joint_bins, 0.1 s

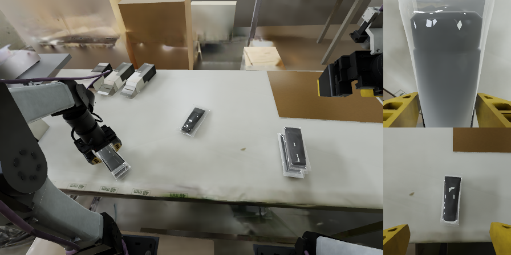R joints -13 77 98 -82 -7 -11, 277 -275 309, 49 1 -87, 0 -100 -1, 72. L joints 21 95 63 -61 1 -28, 254 325 64, -4 -2 -100, 75 -66 -2, 50. Camera -22 3 551, 63 8 -77, 7 -100 -5

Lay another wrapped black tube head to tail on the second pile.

128 128 128 128 128 128 195 128 128 128 128 128 127 120
